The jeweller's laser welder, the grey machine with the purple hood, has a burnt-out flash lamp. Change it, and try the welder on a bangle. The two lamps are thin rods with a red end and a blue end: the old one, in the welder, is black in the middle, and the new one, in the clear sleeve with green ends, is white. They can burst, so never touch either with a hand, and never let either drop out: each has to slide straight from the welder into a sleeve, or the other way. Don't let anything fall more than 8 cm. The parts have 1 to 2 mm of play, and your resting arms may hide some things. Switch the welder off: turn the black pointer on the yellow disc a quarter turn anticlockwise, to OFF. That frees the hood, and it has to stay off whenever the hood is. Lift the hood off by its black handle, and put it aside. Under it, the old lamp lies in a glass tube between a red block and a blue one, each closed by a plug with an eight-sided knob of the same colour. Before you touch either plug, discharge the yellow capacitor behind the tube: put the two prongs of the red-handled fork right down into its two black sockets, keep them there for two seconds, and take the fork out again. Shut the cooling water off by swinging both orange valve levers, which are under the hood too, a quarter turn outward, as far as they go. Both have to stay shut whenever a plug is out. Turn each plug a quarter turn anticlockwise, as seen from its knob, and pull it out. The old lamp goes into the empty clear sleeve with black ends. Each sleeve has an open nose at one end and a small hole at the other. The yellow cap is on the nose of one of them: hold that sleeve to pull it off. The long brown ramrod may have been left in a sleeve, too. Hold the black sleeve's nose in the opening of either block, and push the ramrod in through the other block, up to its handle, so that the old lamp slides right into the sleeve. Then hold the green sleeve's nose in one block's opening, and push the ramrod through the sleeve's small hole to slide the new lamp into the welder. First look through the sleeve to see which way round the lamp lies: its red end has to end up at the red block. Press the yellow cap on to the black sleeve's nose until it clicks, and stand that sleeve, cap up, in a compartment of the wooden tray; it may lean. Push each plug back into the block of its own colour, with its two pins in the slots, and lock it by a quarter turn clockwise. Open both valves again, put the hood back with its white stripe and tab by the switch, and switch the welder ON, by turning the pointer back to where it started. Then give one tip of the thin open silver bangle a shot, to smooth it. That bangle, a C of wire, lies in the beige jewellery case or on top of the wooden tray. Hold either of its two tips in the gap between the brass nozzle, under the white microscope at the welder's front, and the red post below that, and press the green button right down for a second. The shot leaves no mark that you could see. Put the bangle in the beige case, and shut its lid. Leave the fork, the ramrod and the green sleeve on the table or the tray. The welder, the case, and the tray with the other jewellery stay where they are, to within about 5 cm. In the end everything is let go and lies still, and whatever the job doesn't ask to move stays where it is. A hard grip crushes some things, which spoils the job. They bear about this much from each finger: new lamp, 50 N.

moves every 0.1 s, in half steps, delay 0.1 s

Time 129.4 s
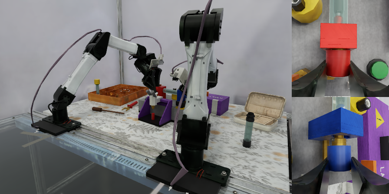C515 R550562479464541584549431554028 L515563508561558446435497424028

R497492503 L486496511511500494490
R498492504 L486494511511500496490
R497492503 L486494511511500496490
R497492503 L486494511508500497490
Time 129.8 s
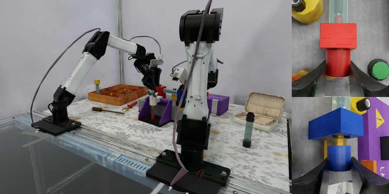C515 R550562479464541584549432554028 L515563508562557446435499424028

R497492503 L486496511508500497490
R498492504 L486494511508500497490
R498492504 L486494511508500497490
R497494503 L486494511508500497490
R498492504 L486494511508500497490
R498494504 L486494511508500497490
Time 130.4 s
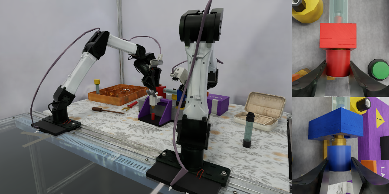C515 R550562479464541584549432554028 L515563508562557447435499424028

R498492504 L486496511507500499490
R498492504 L487496509
R498494504 L487496509
R498492504 L487496509
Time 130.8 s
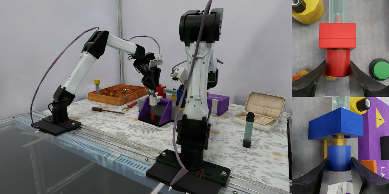C515 R550562479464541584549432554028 L515563508563557447435502424028

R498492504 L487496509
R498494504 L487496509
R498494504 L487496509
R498492504 L487496509
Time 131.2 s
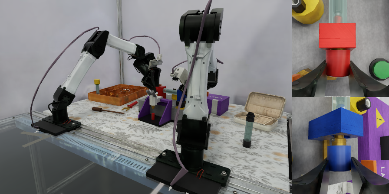C515 R550562479464541584549432554028 L515563508563557447434503425028

R498492504 L488496508
R498492504 L488496508
R498492504 L488494508
R498492504 L488494508
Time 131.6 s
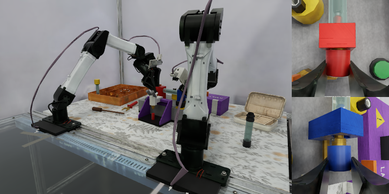C515 R550562479464541584549432554028 L515563508563557447434503425028

R498492504 L488494508
R498494504 L488494508
R498494504 L488496508
R498494504 L488494508
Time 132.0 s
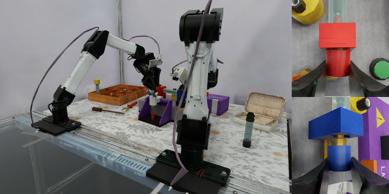C515 R550562479464541584549432554028 L515563508563557447434503425028

R498494504 L488494508
R498494504 L488494508
R498494504 L488496508
R501494503 L488494508497496507490
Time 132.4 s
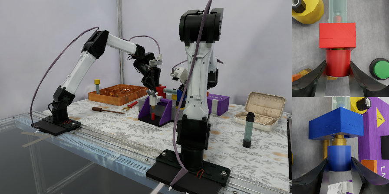C515 R550562479464541584549432554028 L515563508563557447434503425028

R501494503 L486494507492496512490
R501494503 L488494508489496515490
R501494503 L488496508484496517490
R501494503 L499500493476498513490
R501494503 L509504480473502512490
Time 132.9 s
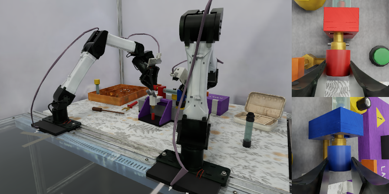C515 R550562479464541584549432554028 L512561512561562450436501423028

R501494503 L511508470478502505490
R501494503 L509510467482504501490
R501494503 L507512466488502497490
R501494503 L510506467493502490490
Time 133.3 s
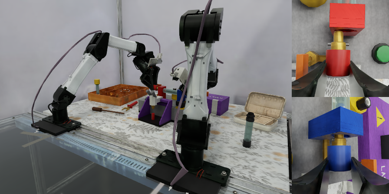C515 R550562479465541584549432554028 L512562513559563449436497423028

R501494503 L517490472500502485490
R501494503 L522470475505504478490
R501494503 L528462477506504476490
R498494504 L529466476506504476490
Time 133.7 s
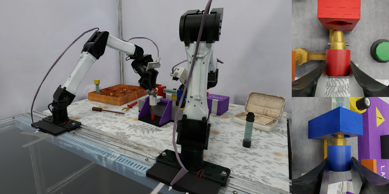C515 R550562479465541584549432554028 L510566512560563451437501423028

R499496502 L527476475505504478490
R499496502 L525480474505504480490
R501496503 L524478476497504488490
R499496502 L525476474487504494490
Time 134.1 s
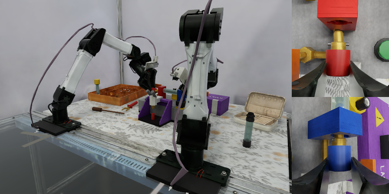C515 R550562479465541584549432554028 L510565513565562456437511423028

R501498503 L524476471479504502490
L523478469475504506490
L522490466475504506490
L514510460473504507490
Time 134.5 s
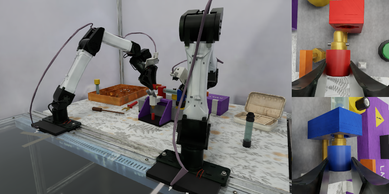C515 R550562479465541584549432554028 L512560515566562457437514423028

R498498504 L510520458473504507490
R498498504 L514516460475504506490
R499498502 L515514461477506503490
L517512462477506503490
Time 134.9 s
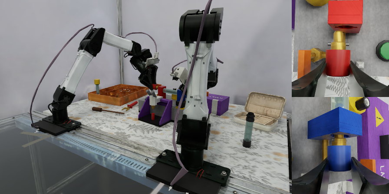C515 R550562479465541584549432554028 L511561514564563456437511423028

R501498503 L518510464479504502490
L520508465479504502490
L520506465480504500490
L520506465480504500490
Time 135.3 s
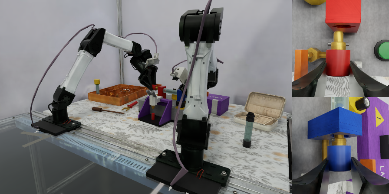C515 R550562479465541584549432554028 L511561514564563455437509423028

R499498502 L522506466480504500490
L520508465480504500490
L522506466480504500490
L520508465480504500490
L520506465480504500490
L520506465480504500490
L520506465480504500490
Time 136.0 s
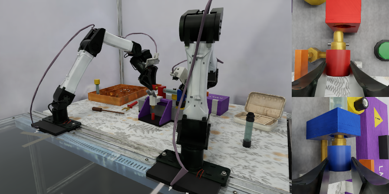C515 R550562479465541584549431554028 L511561514564563455437509423028

L522508466480504500490
L520506465480504500490
L518506469480504500490
L520500470483504499490
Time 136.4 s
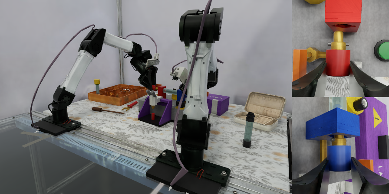C515 R550561479465540584549431553028 L511562514563563455437508423028

L520498470484504497490
L518498469484504497490
L518500469483504499490
L518500469483504499490
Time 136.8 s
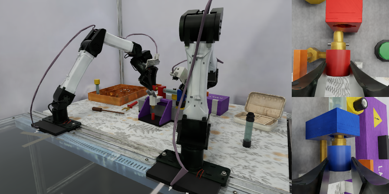C515 R550561479465540584549431553028 L511562514563563455437508423028

L518500469483504499490
L518498469483504499490
L518500469483504499490
L516500470484504497490
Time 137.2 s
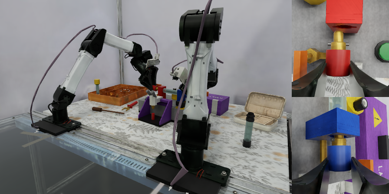C515 R550561479465540584549431553028 L511562513563563455437508423028

L512498474484504497490
L511496476486504498490
L510496478486504498490
L510496478486502496490
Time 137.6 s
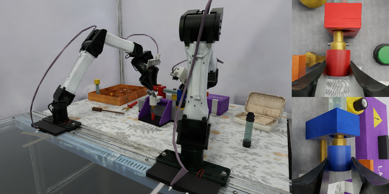C515 R550561479465540584549431553028 L512562513563562454437506423028

R507502494 L502496486486502496490
R515502487 L495498491488502497490
R512502488 L495498491488504497490
R515502482 L493498492488504497490
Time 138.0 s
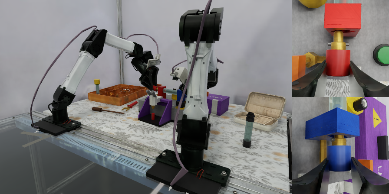C515 R551561479465540585548430553028 L512562512563562453436506423028

R514504480 L490498498488504497490
R514504480 L488496501489502495490
R514504478 L489496504489502495490
R513502477 L490496502489502495490
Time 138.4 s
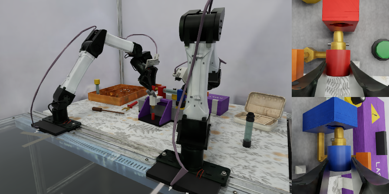C515 R553561478465540585548430552028 L510562514562563453436505423028

R512502474 L489496500489504495490
R506504476497498503490 L495496498489504495490
R502506481496498505490 L498496495489504495490
R496508485494496504490 L501496492489502495490
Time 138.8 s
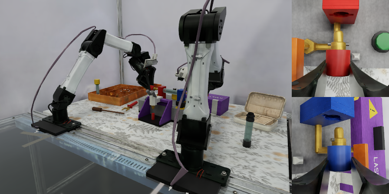C515 R556561476466539585548429552028 L508562515562563453436506423028

R495506487494498504490 L505496489487502494490
R497506488496498505490 L505496489487502494490
R499504488496500505490 L505496489489502495490
R498502490 L505498489489502495490
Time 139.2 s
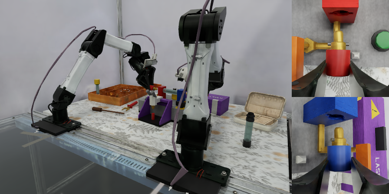C515 R555561476465540585547429553028 L507562515562563453436505424028

R500502489 L505498489489502495490
R499504488 L505498489489502495490
R499504488 L505498489489502495490
R498502490 L505498489489502495490
R500504489 L505498489489502495490
R500502489 L504498491489502495490
R500502489 L502498495493500497490
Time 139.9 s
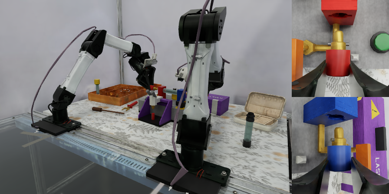C515 R555561476465540585547429553028 L508562515562561451435505424028

R499502488 L503498499
R499504488 L503494499
R500502489 L503494499
R499504488 L502496501
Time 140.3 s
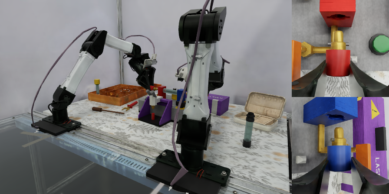C515 R555561476465540585547429553028 L508563514563559449435503424028

R499504488 L502496501
R499502488 L502496501
R500504489 L502496501
R500504489 L502496501
R499502488 L502496501
R499502488 L502496501
R510486478493502506490 L492484507
R520468465490504507490 L482472516
R525448450479512512490 L484474517
R523426445471520515490 L485482509
R516436439462524520490 L491500496
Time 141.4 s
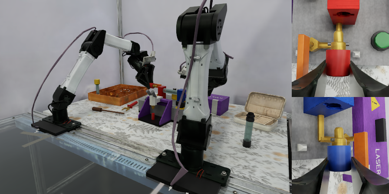C515 R558557472467542584550432554028 L507559517564558451436505423028

R512464429453530527490 L494506489497504503490
R515510423447534529490 L475502469500508504490
R514540425445534530490 L455498449505514504490
R512546429448532527490 L435496429508518506490
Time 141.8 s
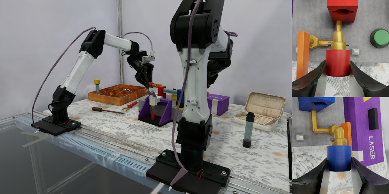C515 R560548466472551581560443556028 L505559516564559450436504423028

R511530446460524519490 L445480438510516502490
R515526452466524517490 L446466440518518499490
R515532452466524517490 L445472438522520501490
R515540448463526518490 L430490422519524506490
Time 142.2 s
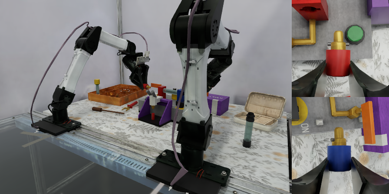C515 R561552459474561575569457559028 L498559509561559447432504427028

R513534457468522516490 L445496438516520507490
R513540456467524516490 L446500436518522508490
R514548454466524517490 L442508434520524509490
R517558448461528518490 L431516419521526512490
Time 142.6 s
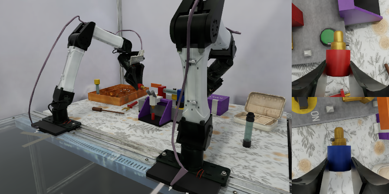C515 R562557454476568569575468558028 L491558500556562445426507433028

R513550456467522516490 L445508438520522509490
R511562452467524516490 L450510440523524508490
R509574447464524517490 L451518438523526508490
R510592439460528519490 L441532423523528513490
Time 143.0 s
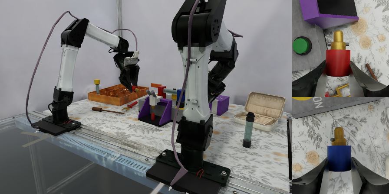C515 R563562451478573564580477555028 L484558490549566443420509441028

R507580446464522517490 L453524439520524509490
R505568454469520515490 L459526444523524508490
R507552466475516511490 L465534447525526507490
R505554465478516510490 L456548432526530510490
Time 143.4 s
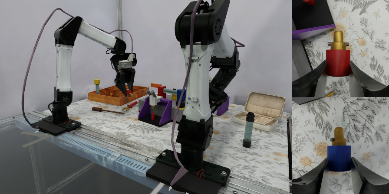C515 R564571446478579557585488551028 L479561480540571442413509451028

R504548467481514509490 L465538447523526508490
R504552471483514508490 L477540454525524507490
R506554476486512507490 L487550457525524507490
R507562479487512505490 L485566445528528511490
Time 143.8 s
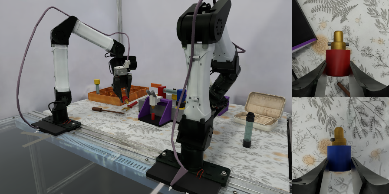C515 R565576444478581554587492548028 L476567470531575442407510464028

R505554478487510505490 L485552456522522510490
R504546482488508503490 L493550473523516508490
R506538487490508502490 L498548486522510505490
R504536486490508502490 L496550489519508506490
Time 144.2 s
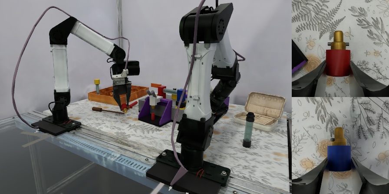C515 R565582443478582552588494548028 L476573461522580444403510477028

R501532483489508504490 L492554490516508509490
R499522482489508504490 L491554500513504510490
R501516483489508504490 L489556506511502509490
R499516482489508506490 L484552506511500509490
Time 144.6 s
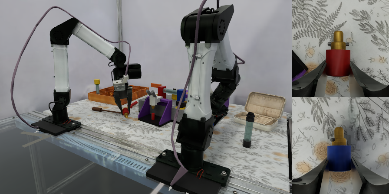C515 R565584443478582553588493547028 L477578459520582446402511481028

R498516479489506506490 L485546504510502507490
R498516479489506506490 L486534502510502507490
R498516479489506506490 L488534503510502507490
R498516479489506506490 L485534504509500509490
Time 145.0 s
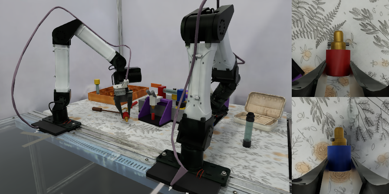C515 R565584444479582553588493547028 L477582459520582446402511481028

R498516479489506506490 L481540503508500510490
R497516481489506506490 L480540504508500510490
R497512483491506505490 L480534504508500510490
R495506487494504504490 L480526504509500509490
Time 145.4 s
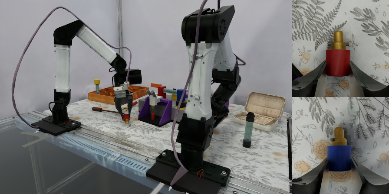C515 R566586443478583551589495546028 L477584459520582446402511481028

R496504489495502502490 L481522503509500509490
R493504490 L479520504509500509490
R493504490 L479520504508502510490
R493502490 L479518504508502510490
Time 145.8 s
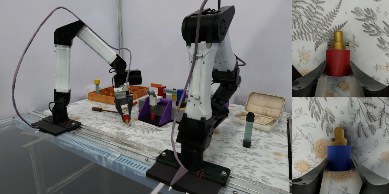C515 R566586442479583551589495545028 L478585459520582446402512481028

R493504490 L479518504508502510490
R493502490 L479518504508502510490
R493502490 L479518504508502510490
R493502492 L479518504508502510490
R493502492 L481516503507502508490
R493502490 L482514501506500507490
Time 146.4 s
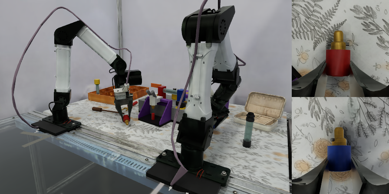C515 R566586442479584551589495545028 L477586460519583448402511482028

R493502490 L487508501502500505490
R493502492 L494504499
R493502492 L496502500
R493502492 L496502500
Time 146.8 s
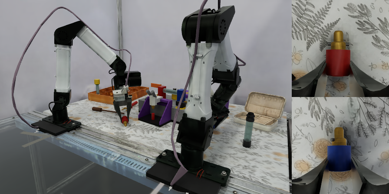C515 R566586442479584551589495545028 L476587460517584449402509482028

R493502492 L496502500
R493502492 L496502500
R493502492 L496502500
R494502493 L496502500
R495502496 L496502500
L496502500
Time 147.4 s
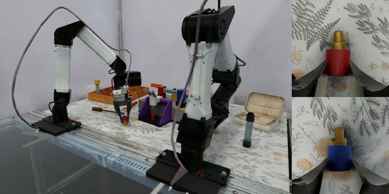C515 R566586441479584550589497545028 L476587460517584449402509482028

L496502500
L496502500
L496502500
L496502500
L496502500
R498500499500500500514 L496502500501500503514
R496500498499500502506 L496502500501500503506
R496500498499500502506 L496502500501500503505
hold
